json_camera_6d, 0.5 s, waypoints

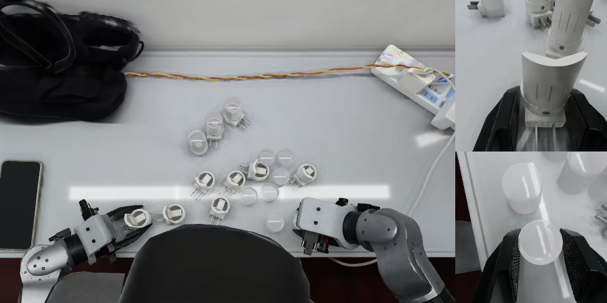R 126 121 666, -59 4 81, 24 -95 22, 31. L -150 118 680, 79 -35 51, 49 85 -18, 31. Camera 707, 0 -21 -98
{"right": {"position": [0.126, 0.121, 0.666], "rotation": [-0.775, -0.323, -0.543, 0.238, -0.945, 0.223], "gripper": 0.031}, "left": {"position": [-0.150, 0.118, 0.680], "rotation": [0.373, -0.390, -0.842, 0.489, 0.854, -0.178], "gripper": 0.031}}

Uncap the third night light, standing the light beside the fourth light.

{"right": {"position": [0.126, 0.121, 0.666], "rotation": [-0.775, -0.322, -0.543, 0.238, -0.946, 0.222], "gripper": 0.055}, "left": {"position": [-0.151, 0.120, 0.681], "rotation": [0.368, -0.394, -0.842, 0.488, 0.853, -0.186], "gripper": 0.043}}
